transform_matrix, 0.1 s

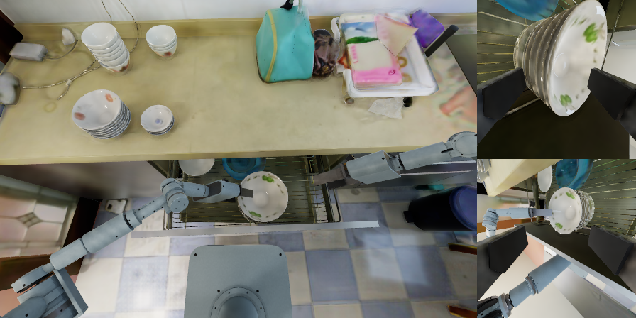R 466 -266 40, -6 69 -72, 6 -72 -70, 88. L 464 -13 -160, 5 -69 -73, 6 -72 69, 88. Base. Head 0 68. Camera 304 0 643, 37 0 -93, 0 -100 0
right matrix: 0.996 0.056 -0.065 0.466 0.085 -0.716 0.693 -0.266 -0.007 -0.696 -0.718 0.040; gripper: 0.088
left matrix: 0.997 0.060 0.055 0.464 0.081 -0.723 -0.686 -0.013 -0.001 0.688 -0.725 -0.160; gripper: 0.088
base: 0.000 0.000 0.000
head: 0.001 1.190

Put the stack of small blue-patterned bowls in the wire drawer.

right gripper: 0.087
left matrix: 0.996 0.065 0.057 0.466 0.087 -0.723 -0.685 -0.012 -0.003 0.688 -0.726 -0.156
